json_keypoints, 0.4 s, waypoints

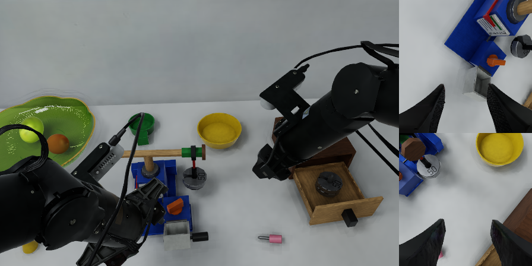R 357 -92 109, 31 34 -89, 72 -70 -2, 55. L 245 112 92, 34 -22 -91, 61 -69 39, 49. Camera 8 25 540, 69 0 -72, -3 -100 -3
{"right": {"points": [319.8, -132.1, 215.8, 329.8, -65.6, 109.6, 383.4, -117.9, 108.3]}, "left": {"points": [204.6, 138.4, 202.1, 266.5, 88.6, 105.8, 224.3, 136.1, 78.8]}}

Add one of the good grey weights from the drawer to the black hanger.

{"right": {"points": [303.2, -207.1, 211.7, 341.6, -154.3, 103.9, 364.8, -227.2, 103.7]}, "left": {"points": [204.8, 138.5, 202.2, 266.9, 88.2, 106.1, 224.2, 136.5, 78.7]}}
